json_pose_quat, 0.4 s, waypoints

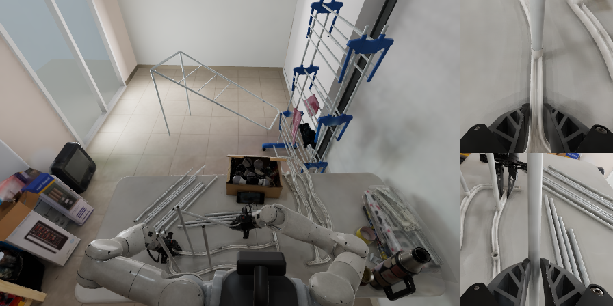R 360 70 138, 7 74 -67, 99 4 15, 11. L 267 343 13, -2 -53 -85, -100 3 0, 14. Camera -107 80 1196, 68 1 -74, 3 -100 1
{"right": {"position": [0.360, 0.070, 0.138], "rotation": [0.239, -0.610, -0.682, -0.326], "gripper": 0.011}, "left": {"position": [0.267, 0.343, 0.013], "rotation": [0.199, 0.667, -0.691, 0.194], "gripper": 0.014}}

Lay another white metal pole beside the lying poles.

{"right": {"position": [0.403, 0.038, 0.091], "rotation": [0.039, -0.648, -0.728, -0.219], "gripper": 0.000}, "left": {"rotation": [0.199, 0.668, -0.690, 0.195], "gripper": 0.000}}
